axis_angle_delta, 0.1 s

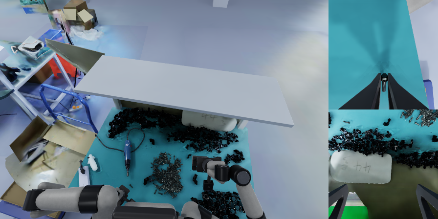R 278 -250 364, 59 0 -81, 0 100 0, 89. L 153 202 23, -3 0 -100, -87 49 3, 9. Camera -65 -52 1155, 65 2 -76, 4 -100 1

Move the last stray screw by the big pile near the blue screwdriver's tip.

right gripper: 8.9
left position: 0.5 -0.1 -0.7; rotation: -0.39 -0.82 -0.43 1.3; gripper: 2.2
